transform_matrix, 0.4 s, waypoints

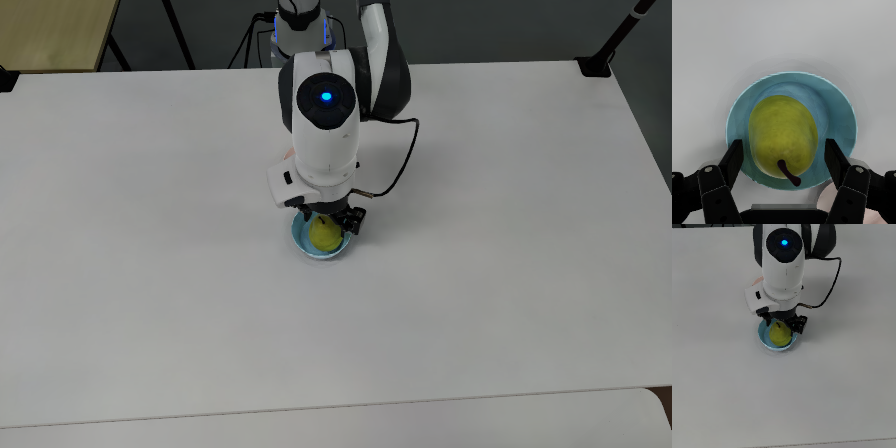R 695 99 56, 0 0 -100, -41 -91 0, 75. Camera 1025 110 755, -43 1 -90, -2 100 2
matrix: 0.910 -0.415 -0.003 0.695 -0.415 -0.910 0.000 0.099 -0.003 0.002 -1.000 0.056; gripper: 0.075

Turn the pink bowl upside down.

matrix: 0.826 -0.561 -0.042 0.677 -0.554 -0.824 0.115 0.086 -0.099 -0.072 -0.992 0.144; gripper: 0.076
